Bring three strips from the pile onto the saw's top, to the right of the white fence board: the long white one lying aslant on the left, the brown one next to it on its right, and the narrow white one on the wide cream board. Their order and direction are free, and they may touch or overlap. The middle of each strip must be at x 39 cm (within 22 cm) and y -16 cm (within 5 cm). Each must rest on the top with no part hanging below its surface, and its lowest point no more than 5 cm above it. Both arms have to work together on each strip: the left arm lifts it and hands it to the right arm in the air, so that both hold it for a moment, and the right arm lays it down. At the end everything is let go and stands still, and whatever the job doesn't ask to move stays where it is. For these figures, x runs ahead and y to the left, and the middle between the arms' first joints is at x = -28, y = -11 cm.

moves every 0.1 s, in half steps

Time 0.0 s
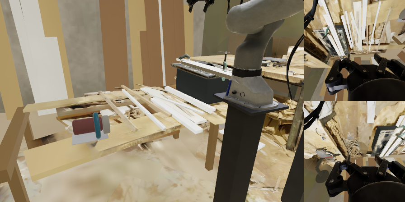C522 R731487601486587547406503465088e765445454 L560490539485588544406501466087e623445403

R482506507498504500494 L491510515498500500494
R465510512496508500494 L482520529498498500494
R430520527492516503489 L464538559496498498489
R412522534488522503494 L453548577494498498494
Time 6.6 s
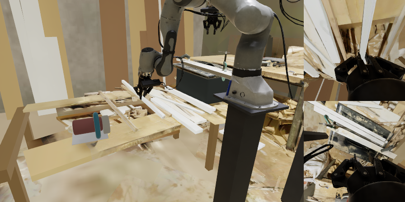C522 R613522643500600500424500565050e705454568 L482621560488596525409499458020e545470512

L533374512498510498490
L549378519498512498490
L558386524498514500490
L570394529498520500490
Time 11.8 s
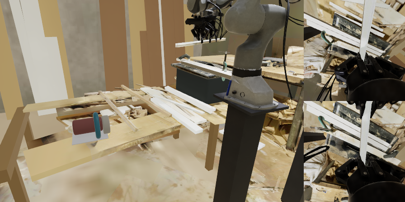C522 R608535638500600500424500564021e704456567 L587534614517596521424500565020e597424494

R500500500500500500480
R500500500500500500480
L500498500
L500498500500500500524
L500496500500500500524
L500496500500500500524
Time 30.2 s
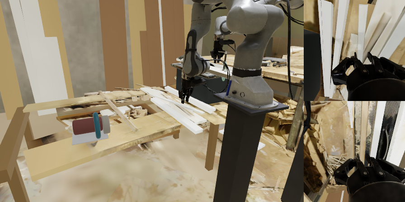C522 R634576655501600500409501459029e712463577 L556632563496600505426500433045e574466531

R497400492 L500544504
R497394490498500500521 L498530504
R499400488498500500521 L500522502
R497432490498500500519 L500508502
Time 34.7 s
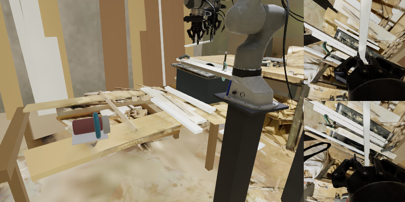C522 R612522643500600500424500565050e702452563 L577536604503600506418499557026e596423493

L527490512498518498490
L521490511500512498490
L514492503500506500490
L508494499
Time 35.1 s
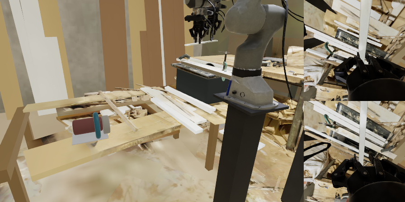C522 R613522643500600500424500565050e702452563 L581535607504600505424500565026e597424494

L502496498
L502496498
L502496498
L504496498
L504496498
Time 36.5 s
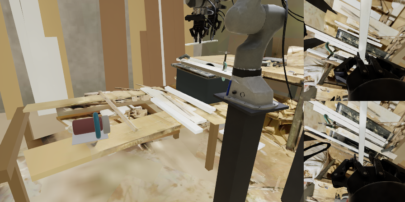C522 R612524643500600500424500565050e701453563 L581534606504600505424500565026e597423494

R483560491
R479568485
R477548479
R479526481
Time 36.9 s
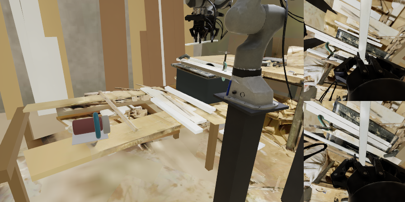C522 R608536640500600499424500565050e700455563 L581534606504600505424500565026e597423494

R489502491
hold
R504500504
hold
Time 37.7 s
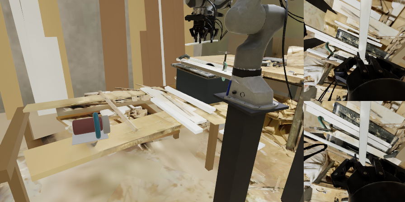C522 R607536638500600500424500565043e699455562 L581534606504600505424500565026e597423494

R498502502500500500460
R498502502500502500463
R500502502500502500473
R500502500500500500476
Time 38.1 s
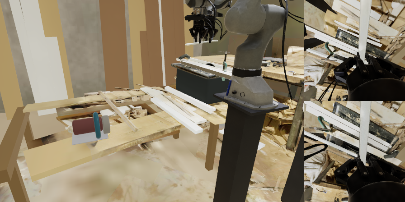C522 R607536638500600500424501565025e699455562 L581534606504600505424500565026e597423494

R500500502500500500476
R500500502500500500476
L500498500
L500498500500500500519
L500498500500500500519
L500496498500500500519
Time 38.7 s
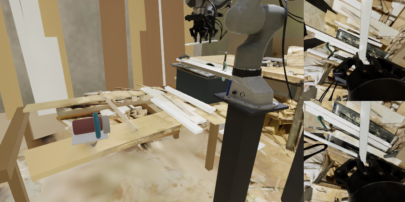C522 R607536639500600500424500565025e699455563 L581534606504600505424500565037e597423493

L498496502500500500511
R498498496 L492486495
L485474487
L468452472502496500500
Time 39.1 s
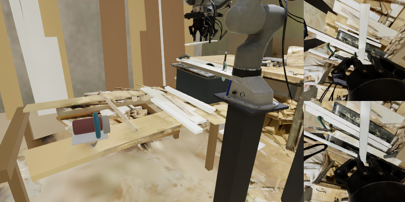C522 R607536639500600500424500565025e699455563 L579530604504600505424500565044e597422491

L459442463502494500500
R504500504500494500490 L433456456502480498500
R509500507500486500490 L413474458502468498500
R515500513500476500490 L403496462504462500500
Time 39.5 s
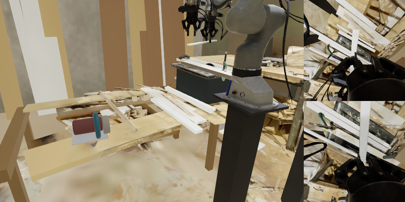C522 R608536640500600500419500559025e699455563 L564522595504600507413500550044e597420482

R517500517500468500490 L412500470506462500500
R521500521500460500490 L428502475506466500500
R524502522500456500490 L432502478504470500500
R524502524500456500490 L447500483502476502500
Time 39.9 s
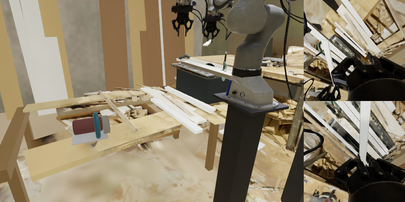C522 R613536644501600500405501532025e702455565 L548522590502599511404499528044e595419479

R522502525500456500490 L455500487502480502500
R522500525500456502490 L465500490502486502500
R522502525498456500490 L473500492502490500500
R522502525498456500490 L488500497
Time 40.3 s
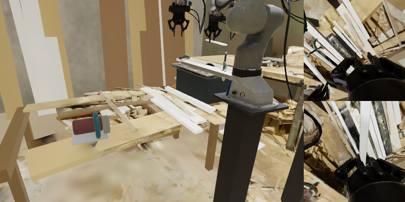C522 R617536649500600500400500503025e704455567 L542522588501599512402499519044e594419479

R520502525500456500490
R520508525500456502490
R522516525500454500490
R515560519500464500490
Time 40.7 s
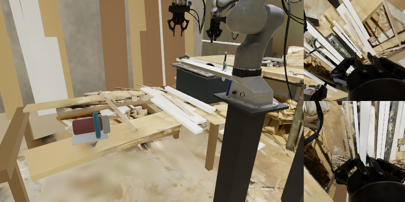C522 R622539654501600500405501467025e706457570 L542522588501599512402499518044e594419479

R505596512500476500490
R496614502500488502490
R494602502
R496580500
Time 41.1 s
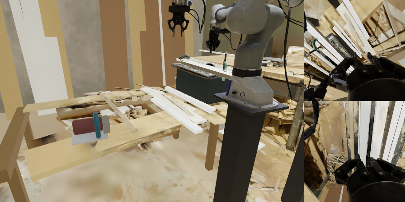C522 R622560655500600499408500460025e705463574 L542522588501599512402499518044e594419479

R496576500
R496566500
R496560500
R498546502
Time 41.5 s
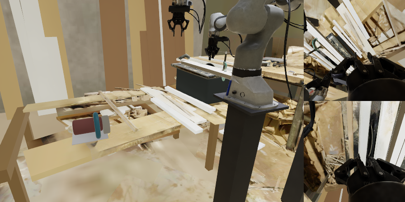C522 R622572655500600499408500460025e704469575 L542522588501599512402499518044e594419479

R498540502
R498528502
R498520502
R500508502
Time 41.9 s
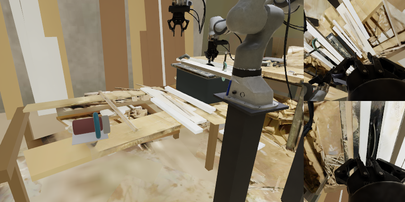C522 R621578655500600499408500460025e703472576 L542522588501599512402499518044e594419479

hold
hold
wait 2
R500500500500500500514
R498498500500500500510
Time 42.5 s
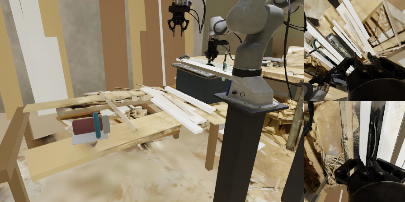C522 R621578655500600500408500460025e703472576 L542522588501599512402499518044e594419479

R498498500500500500510
R500498500
R502482500
R502464500
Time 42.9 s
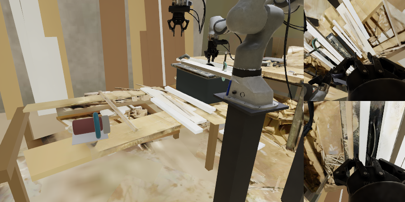C522 R621576655500600500408500460035e703471576 L542522588501599512402499518044e594419479

R502428496
R504412494
R511392489498500500516
R519386489498500500516
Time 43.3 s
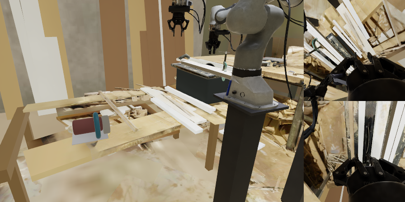C522 R623556655500600500408501460042e705462572 L542522588501599512402499518044e594419479

R521396487498498500514
R517412487
R511446489
R508462493
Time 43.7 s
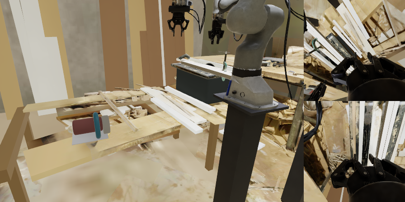C522 R626540653501600500408501460051e709453569 L542522588501599512402499518044e594419479

R504484496
R502496496
hold
hold
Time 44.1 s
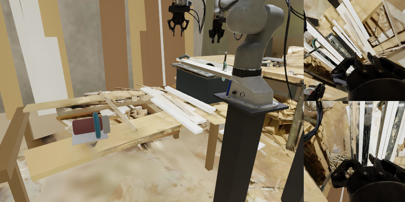C522 R626539653501600500409501460051e709452568 L542522588501599512402499518044e594419479

hold
hold
hold
hold
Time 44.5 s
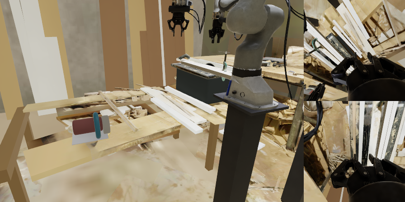C522 R626538653500600500409500459051e709452568 L542522588501599512402499518044e594419479

hold
hold
hold
hold
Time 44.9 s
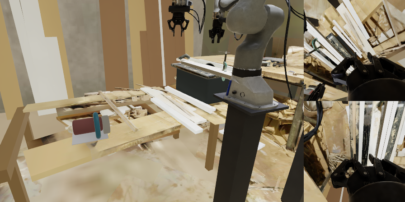C522 R626538653500600500409500459051e709452568 L542522588501599512402499518044e594419479

hold
hold
hold
hold
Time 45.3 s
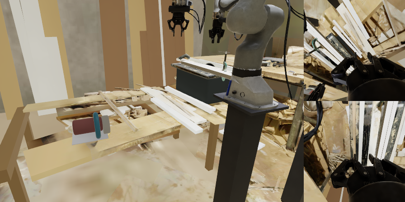C522 R626538653500600500409500459051e709452568 L542522588501599512402499518044e594419479

hold
hold
hold
hold
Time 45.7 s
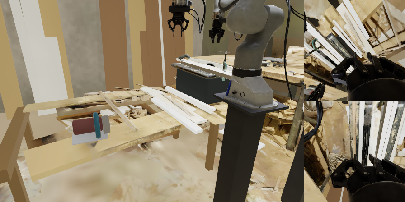C522 R626538653500600500409500459051e709452568 L542522588501599512402499518044e594419479

done
